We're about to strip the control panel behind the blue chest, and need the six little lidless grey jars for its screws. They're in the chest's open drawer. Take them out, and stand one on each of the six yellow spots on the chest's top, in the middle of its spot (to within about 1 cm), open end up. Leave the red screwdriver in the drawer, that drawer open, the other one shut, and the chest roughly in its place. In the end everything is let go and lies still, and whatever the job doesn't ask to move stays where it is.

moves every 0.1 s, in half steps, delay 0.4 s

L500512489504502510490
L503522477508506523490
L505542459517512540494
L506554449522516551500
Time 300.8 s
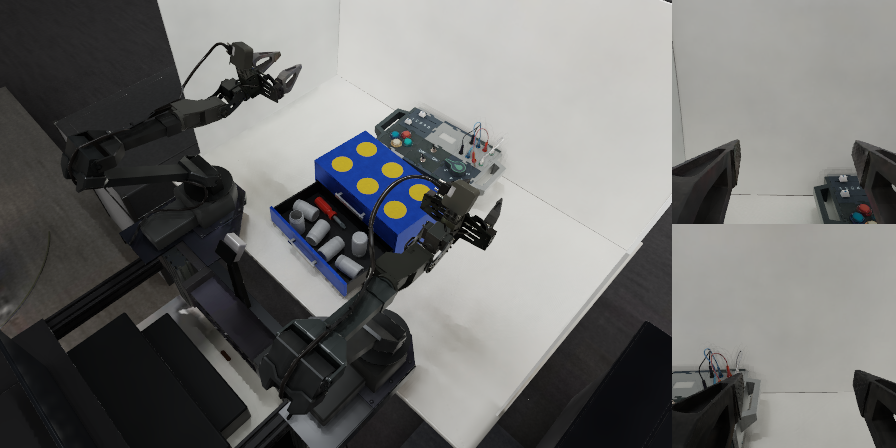C553 R577683408567504574574503433068 L475677508570492571571502430068

L506566438529524561500
L508572431532530567500
L506576429533534568500
L505576431533538568500
L505572434533542565500
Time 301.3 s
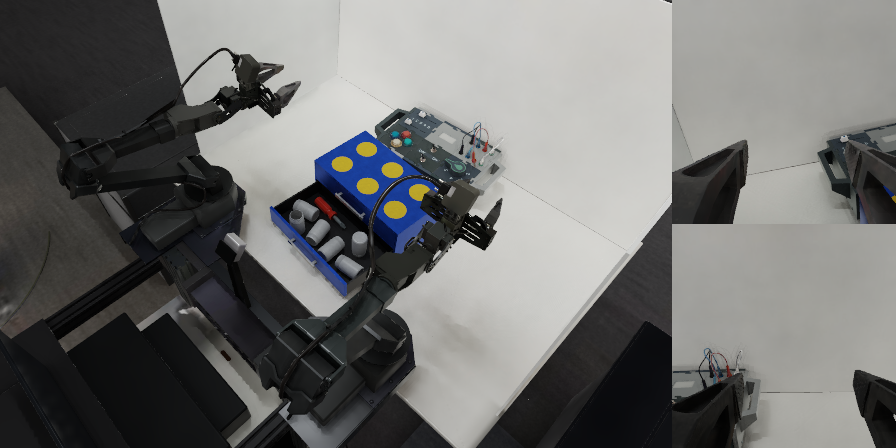C553 R577683408567504574574503433068 L476684500576504564561526426059

L505570436532546564500
L505566439528550560500
L503564441524552558500
L503558446517552557500
L506550446512552555500
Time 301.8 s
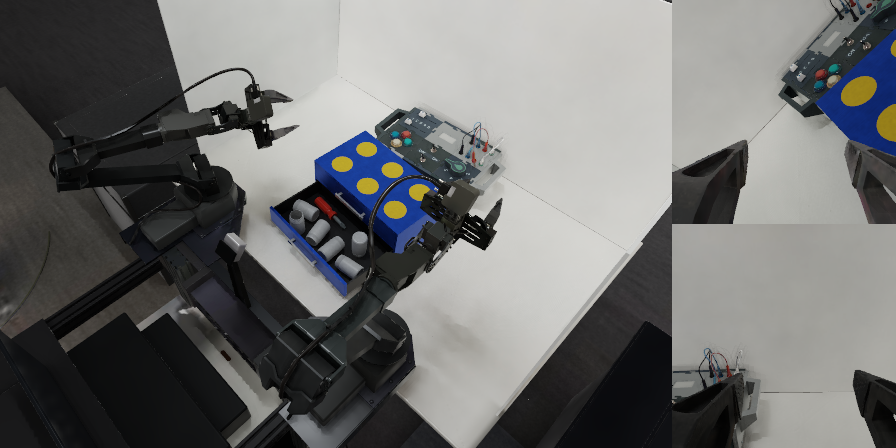C553 R577683408567504574574503433068 L477701485584531545514568428059

L506544449508552554500
L507542448508556554500
L506542449504558555500
L507540451502560554500
L507540453498562552500
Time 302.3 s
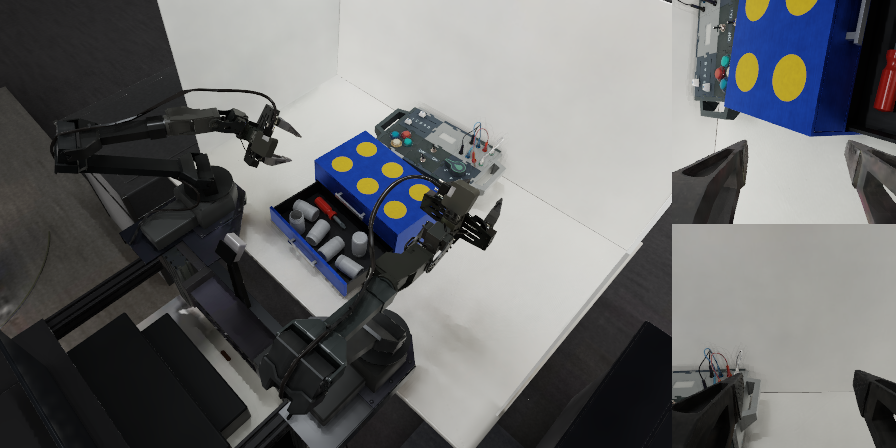C553 R577683408567504574574503433068 L477716472575563519452572450059

L507538453495562552500
L506538455491562551500
L506538455487564549500
L507538456481564547500
L509538458477562545500
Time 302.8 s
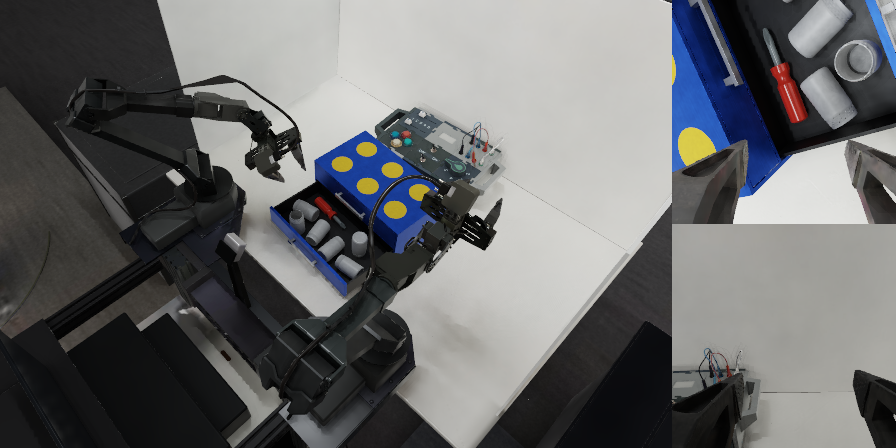C553 R577683408567504574574503433068 L476728461543590493410542487059

L506534463474556539500
L506530469473550535500
L506528480480532522500
L506530489489516511500
L509516494494506503500
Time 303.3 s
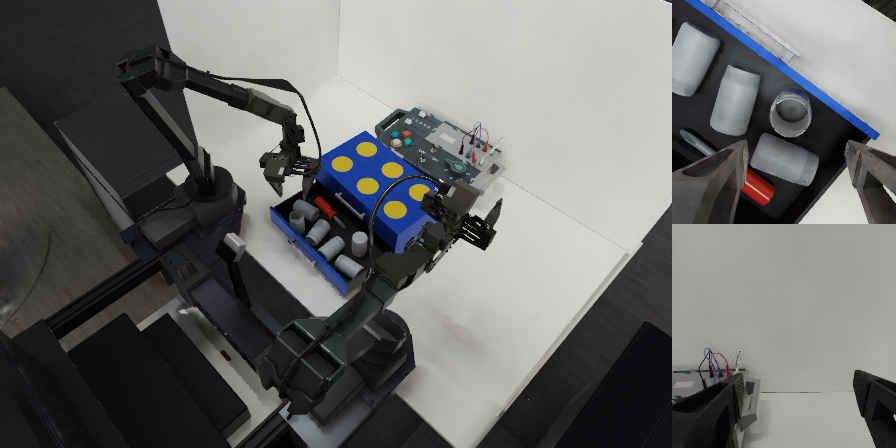C553 R577683408567504574574503433068 L476738451497596471406507533059

L508502500
L507494499
L508492500
L507492499
L507492499
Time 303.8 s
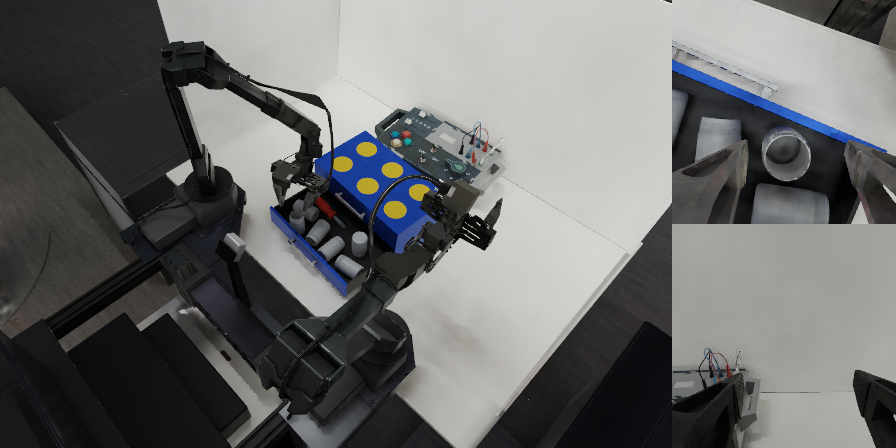C553 R577683408567504574574503433068 L476745448476590464413497549059

L508492500
L507492499
L508492500
L508492500
L508492500
L508492500
L507492499
L508490500
L508492500
L507492499
L508492500
L508492500
L508490500
L508492500
L508492500
L508490500
L507492499
L507492499
L508490500
L506508500
L506524500
L503546500
L499560499
L496556499
L496548499
L496532499
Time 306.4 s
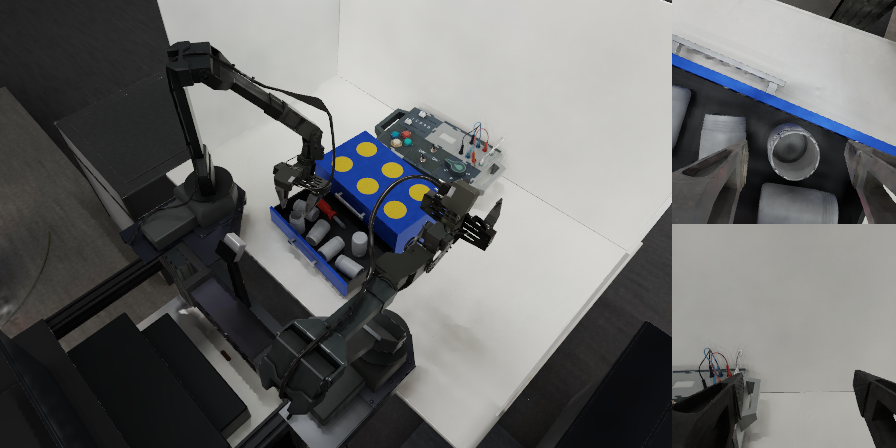C553 R577683408567504574574503433068 L477749448477590464413498550059

L496522499
L497508500499500499460
L496502499499502499460
L496496499499500499460
L494496500499500499462
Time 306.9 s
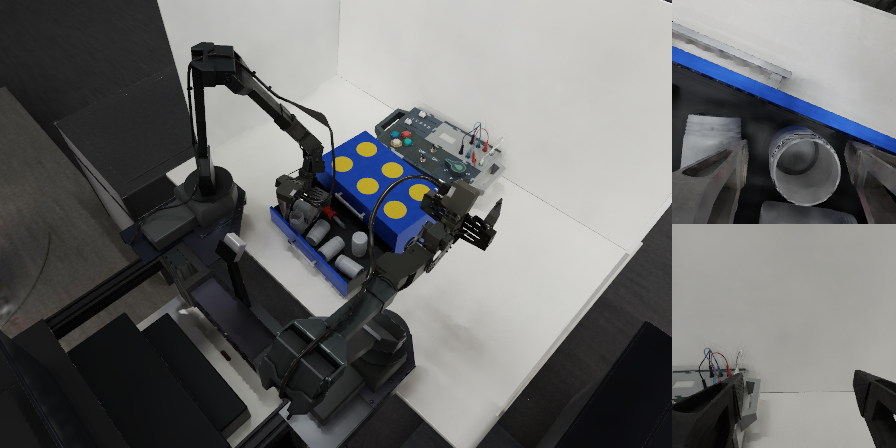C553 R577683408567504574574503433068 L477760448477590464413498550059

L494496500500500500462
L494496500500500500462
L496478501
L496462501
L503426503503488486490
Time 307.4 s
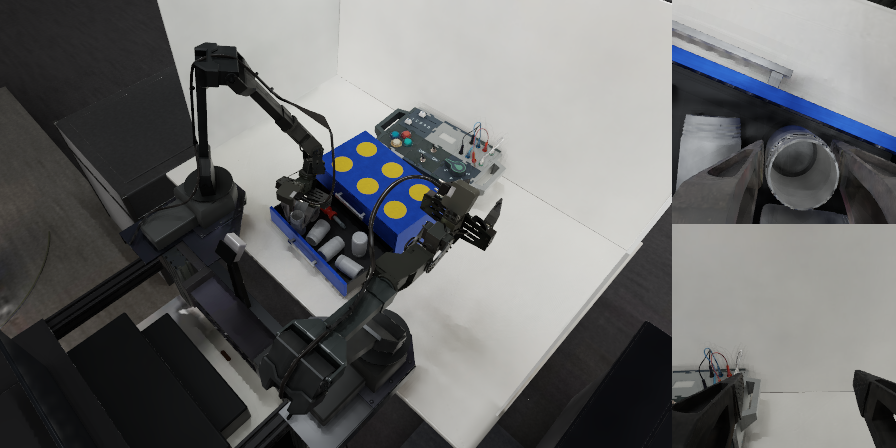C553 R577683408567504574574503433068 L477761448478590464414499550039

L508400506509478475490
L520382517512458463490
L527378530512442460490
L542388546507430468490
L552402556503424475490
L567418568497422483490
